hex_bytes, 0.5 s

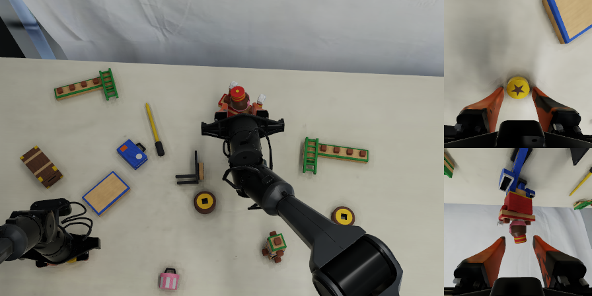R 40 794 499, -2 49 87, -100 1 -3, 56. L -337 975 233, -1 100 0, 99 1 15, 57. Camera 989, 0 89 46, 100 0 0

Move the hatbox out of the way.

8008008008008008006E08D59B06387AF84B86B6E5
